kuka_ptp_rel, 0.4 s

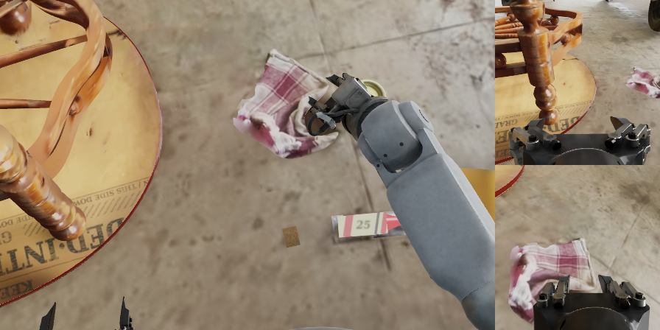R joints -44 73 14 68 -15 -33 -22, 619 -220 112, 64 13 -75, 51 -81 29, 44. L joints 111 -76 -30 -123 -10 16 -1, 307 214 240, 81 -11 -57, -13 -99 0, 97. Camera 124 22 1246, 32 -7 -95, -21 -98 0

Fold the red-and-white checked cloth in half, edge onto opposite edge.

R: PTP_REL {A1 8.52, A2 3.31, A3 -4.49, A4 -13.78, A5 -3.42, A6 3.65, A7 1.05}
R: GRIP(36.0)
